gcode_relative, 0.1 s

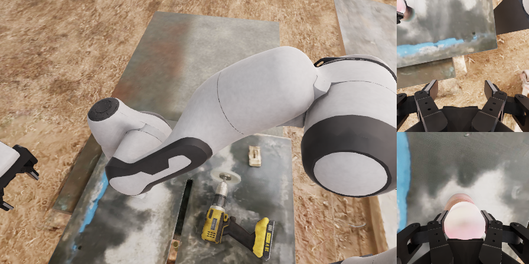R 397 174 58, 0 -3 -100, -25 -97 3, 48. L 331 415 226, 0 0 -100, -83 55 0, 70. Camera 7 61 782, 59 -12 -80, -19 -98 0

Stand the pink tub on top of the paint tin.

T1 G91 G1 X0.2 Y-0.2 Z-0.7 A0.0 B0.0 C0.0 S8.3
T2 G91 G1 X0.0 Y0.0 Z0.0 A0.0 B0.0 C0.0 S70.2
